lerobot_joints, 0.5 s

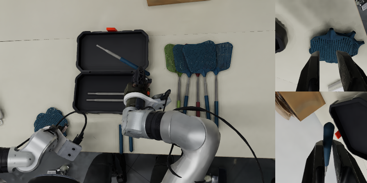R joints -111 -49 109 -24 -83 -31 66, 368 -76 156, 91 0 -41, -36 49 -79, 12. L joints -86 81 -102 -56 22 54 -72, 201 191 73, 18 22 -96, -82 58 -2, 23. Camera 145 -201 864, 22 17 -96, 2 -98 -17
{"right_j1.pos": -111.0, "right_j2.pos": -49.2, "right_j3.pos": 109.2, "right_j4.pos": -24.2, "right_j5.pos": -82.8, "right_j6.pos": -31.2, "right_j7.pos": 66.0, "right_grip.pos": 14, "left_j1.pos": -86.5, "left_j2.pos": 81.2, "left_j3.pos": -101.9, "left_j4.pos": -56.2, "left_j5.pos": 21.6, "left_j6.pos": 54.4, "left_j7.pos": -71.9, "left_grip.pos": 28}

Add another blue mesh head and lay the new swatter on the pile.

{"right_j1.pos": -111.0, "right_j2.pos": -49.2, "right_j3.pos": 109.2, "right_j4.pos": -24.2, "right_j5.pos": -82.8, "right_j6.pos": -31.2, "right_j7.pos": 66.0, "right_grip.pos": 0, "left_j1.pos": -84.9, "left_j2.pos": 79.8, "left_j3.pos": -104.2, "left_j4.pos": -56.1, "left_j5.pos": 23.7, "left_j6.pos": 56.4, "left_j7.pos": -71.7, "left_grip.pos": 29}
